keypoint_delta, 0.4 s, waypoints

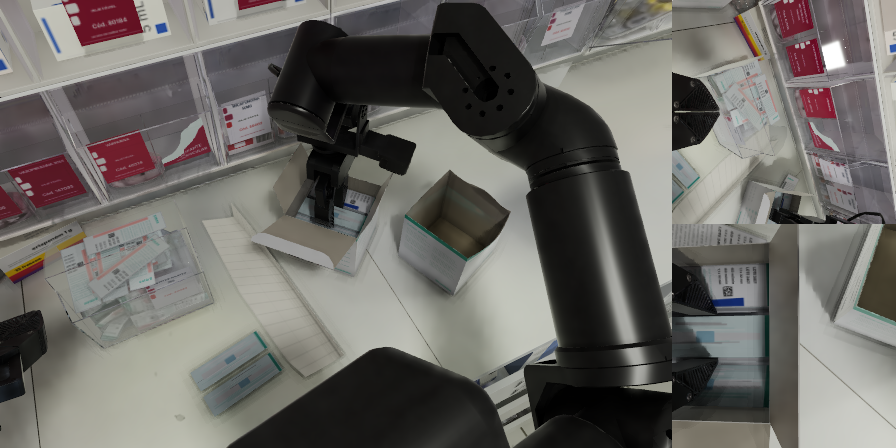R 3 706 565, 0 100 0, -37 0 -93, 41. L -294 460 218, -1 61 80, 100 0 1, 0. Camera 796, 1 79 61, 100 -1 0

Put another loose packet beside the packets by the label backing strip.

R500501500494500486505500515 L500500500
